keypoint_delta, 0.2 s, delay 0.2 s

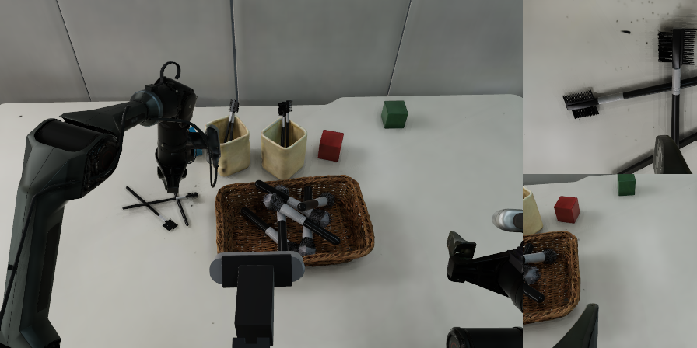R 310 546 356, 2 51 86, 100 5 -5, 101. L -186 761 656, -17 99 2, 12 4 -99, 26. Camera 834, 0 75 66, 100 0 0

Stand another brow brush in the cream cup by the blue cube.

R500500500500500500500500500 L485503501519500495512503485
